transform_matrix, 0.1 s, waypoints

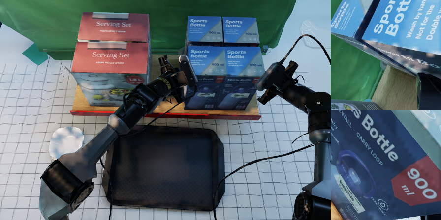R 459 -286 282, 78 37 -50, 61 -60 51, 0. L 462 -40 279, 72 -45 -53, -70 -42 -58, 0. Camera -2 6 964, 44 1 -90, 1 -100 0
right matrix: 0.115 0.613 0.782 0.459 0.712 -0.600 0.365 -0.286 0.693 0.514 -0.505 0.282; gripper: 0.000
left matrix: -0.039 -0.696 0.717 0.462 -0.790 -0.418 -0.449 -0.040 0.612 -0.584 -0.533 0.279; gripper: 0.000

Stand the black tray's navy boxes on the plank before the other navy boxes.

right matrix: 0.094 0.654 0.751 0.455 0.711 -0.572 0.409 -0.307 0.697 0.495 -0.518 0.277
left matrix: -0.020 -0.703 0.710 0.461 -0.800 -0.415 -0.433 -0.027 0.599 -0.577 -0.555 0.273
